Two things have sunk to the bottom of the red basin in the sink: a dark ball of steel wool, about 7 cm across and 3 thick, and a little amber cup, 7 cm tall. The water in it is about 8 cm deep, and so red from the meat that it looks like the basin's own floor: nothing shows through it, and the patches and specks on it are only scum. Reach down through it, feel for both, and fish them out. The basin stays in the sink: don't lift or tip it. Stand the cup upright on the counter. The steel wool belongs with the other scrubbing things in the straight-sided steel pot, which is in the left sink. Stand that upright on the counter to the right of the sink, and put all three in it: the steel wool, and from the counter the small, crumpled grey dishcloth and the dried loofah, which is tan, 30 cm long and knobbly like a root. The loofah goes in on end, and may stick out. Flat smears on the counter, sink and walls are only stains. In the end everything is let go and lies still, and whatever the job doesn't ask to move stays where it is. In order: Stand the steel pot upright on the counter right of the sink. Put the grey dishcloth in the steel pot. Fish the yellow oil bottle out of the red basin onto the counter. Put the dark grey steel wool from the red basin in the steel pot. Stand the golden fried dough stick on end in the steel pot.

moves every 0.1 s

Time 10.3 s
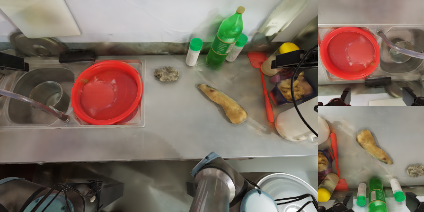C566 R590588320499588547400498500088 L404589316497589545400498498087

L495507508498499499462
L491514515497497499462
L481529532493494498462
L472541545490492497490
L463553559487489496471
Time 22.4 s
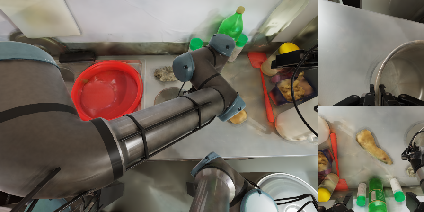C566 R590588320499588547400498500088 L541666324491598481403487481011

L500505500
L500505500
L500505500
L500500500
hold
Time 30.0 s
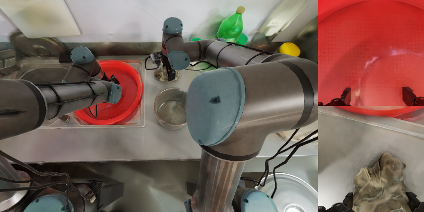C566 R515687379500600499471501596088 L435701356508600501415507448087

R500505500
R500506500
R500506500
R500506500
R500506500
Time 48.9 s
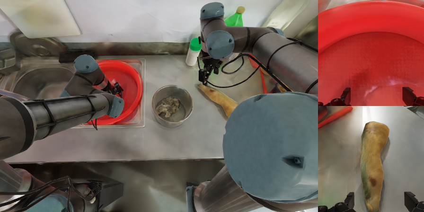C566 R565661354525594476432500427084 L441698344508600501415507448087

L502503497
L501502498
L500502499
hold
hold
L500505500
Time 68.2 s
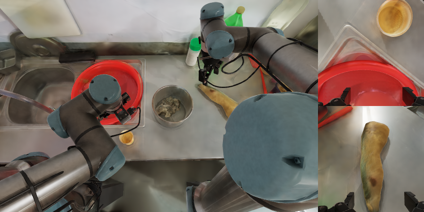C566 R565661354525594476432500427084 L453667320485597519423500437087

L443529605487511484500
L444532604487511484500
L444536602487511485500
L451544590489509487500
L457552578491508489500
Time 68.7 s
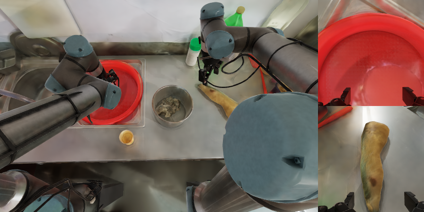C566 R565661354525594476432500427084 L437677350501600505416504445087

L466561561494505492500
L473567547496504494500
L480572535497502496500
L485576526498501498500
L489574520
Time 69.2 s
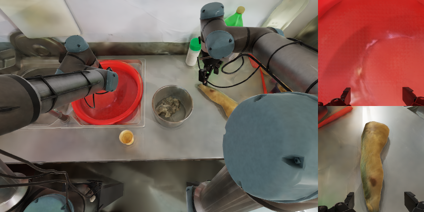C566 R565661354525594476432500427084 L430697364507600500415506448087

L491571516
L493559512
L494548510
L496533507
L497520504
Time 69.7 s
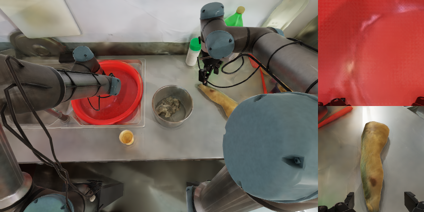C566 R565661354525594476432500427084 L428713368507600500415506448087

L498511503
L499505502
L499502501
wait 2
L499503500
L499506500501500499500
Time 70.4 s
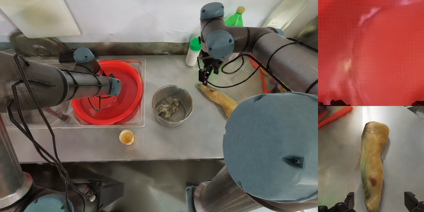C566 R565661354525594476432500427084 L427716368507600500415506448087

L500509500
L500511500
L501512499
L501513499
L501511499
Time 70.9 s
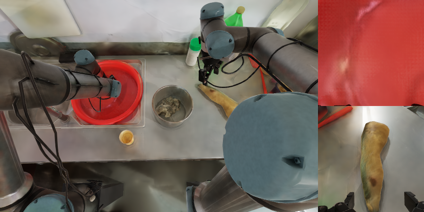C566 R565661354525594476432500427084 L427719369508600501415508448087

L501510499
L501507499
L501505499
L501502499
hold
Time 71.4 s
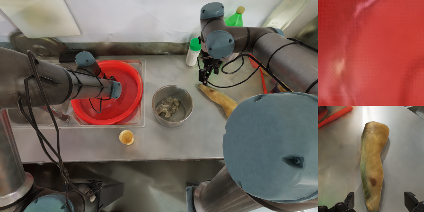C566 R565661354525594476432500427084 L427721369508600501415508448087

hold
hold
L501499498499500500483
L502498497498500501483
L502496497498500501460
L501494499499500500460
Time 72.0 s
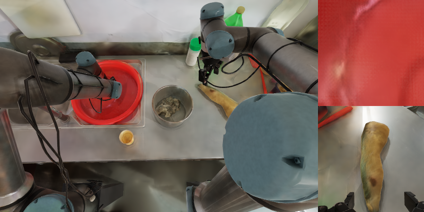C566 R565661354525594476432500427084 L428721368508600499415507448075

L501494501500500500460
L500495501500500500464
L500496501500500500472
L500497501500500500486
L499498501500500500491
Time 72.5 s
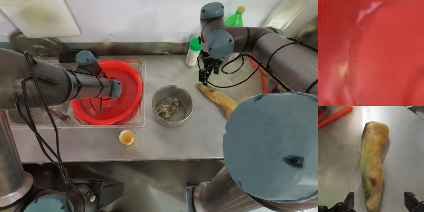C566 R565661354525594476432500427084 L428720368508600499415506448035

hold
hold
hold
L498490502501500500540
L496480503501500500540
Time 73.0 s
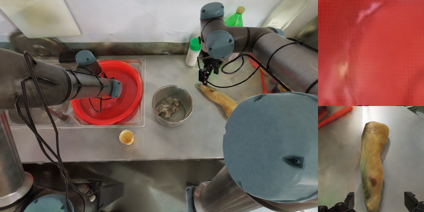C566 R565661354525594476432500427084 L428719368508600499415506448034

L497476501501502500540
L498476499501504500540
L503482492501513500540
L507488485502521500531
L514493475503534500517
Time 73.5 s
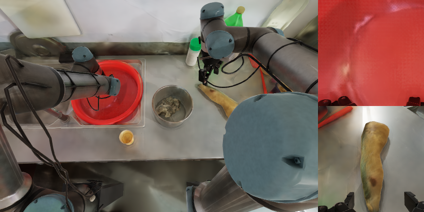C566 R565661354525594476432500427084 L428713367508600500410507456076

L520496466504545500514
L523498460505553500509
L526499456505559501500
L525499457505557501500
L524499460505555501500
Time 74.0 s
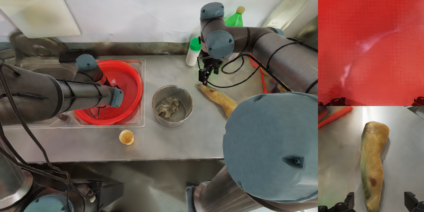C566 R565661354525594476432500427084 L434712355508600500401508508087

L520499466504547500500
L517500471504539500500
L513505479503528500500
L510510485502520500500
L507509491501512500500
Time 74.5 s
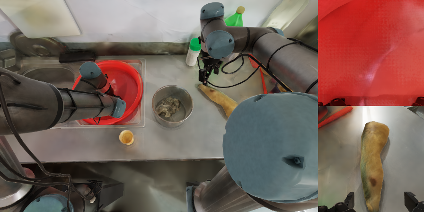C566 R565661354525594476432500427084 L439713347508600501411507545087

L504508495500507500500
L502506497500503500500
L501504498
L501502498
L501502499
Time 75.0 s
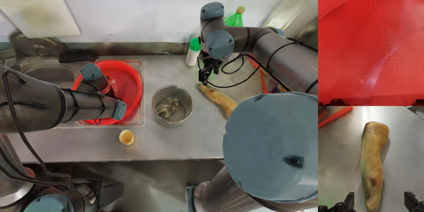C566 R565661354525594476432500427084 L440714346508600501413506548087

hold
hold
L501503499
L502506498499501500500
L502508498
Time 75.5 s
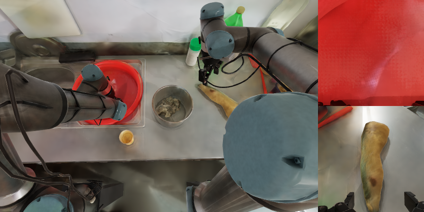C566 R565661354525594476432500427084 L440715346508600500413507548087

L502510499
L501511500
L501512501
L501511501
L501510501
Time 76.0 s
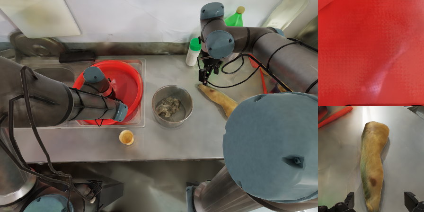C566 R565661354525594476432500427084 L441719345508600500413507549087

L501506501
L501504501
L500501501
L500500502
hold
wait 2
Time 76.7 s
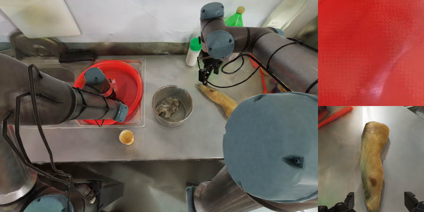C566 R565661354525594476432500427084 L441720346508600500413507549087

L499498502500499500483
L499496502501498500483
L499495502501498500460
L499493501501499500460
L499494501500499500460
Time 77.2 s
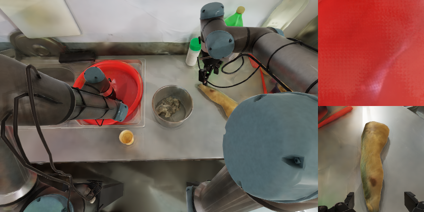C566 R565661354525594476432500427084 L441719346508600500413507548066

L499495500500500500464
L499497500500500500472
L499498500500500500486
L499498500500500500491
hold
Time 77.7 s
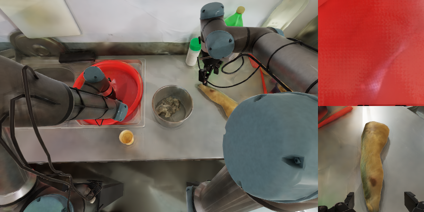C566 R565661354525594476432500427084 L441718346508600500413507548034

hold
hold
L500491500500500500540
L499482499500500500540
L496479499500502500540
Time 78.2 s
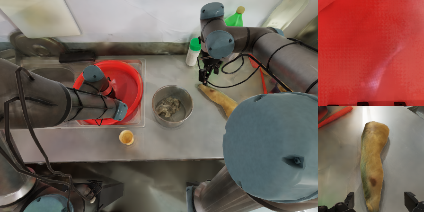C566 R565661354525594476432500427084 L440716346508600500413507548038

L492478499501504500540
L478486498501512500540
L465493498502520500531
L449500498502530500517
L438504498503537500514
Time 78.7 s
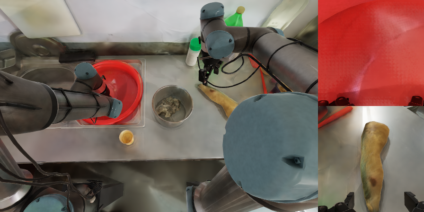C566 R565661354525594476432500427084 L433712346508600500421506561082

L438506498503537500509
L441507497503536500500
L455512497502527500500
L468515497501520500500
L481514498500512500500
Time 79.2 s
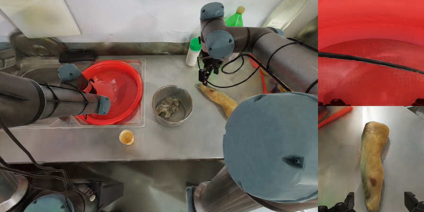C566 R565661354525594476432500427084 L417714346508600501445504583087

L489510499500507500500
L495507500500503500500
L498504500
L499503500
L500502500
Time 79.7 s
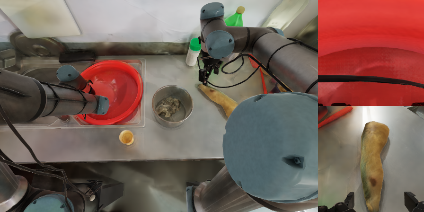C566 R565661354525594476432500427084 L415716346508600500448504585087

hold
hold
L500504499
L501506499
L501509499
L501511499
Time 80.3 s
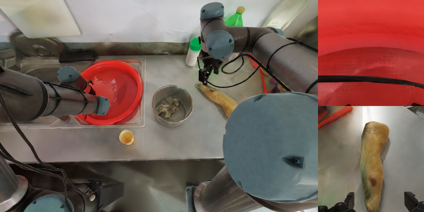C566 R565661354525594476432500427084 L415718346508600500448504585087

L501512499
L501512499
L501511499
L502510499
L502507499
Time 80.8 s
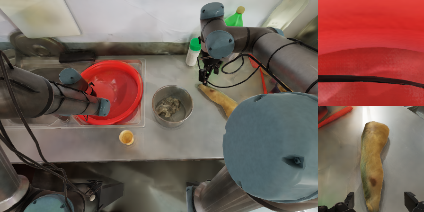C566 R565661354525594476432500427084 L415721345508600500448504585087

L502504499
L501502499
hold
hold
L501499499499501501483
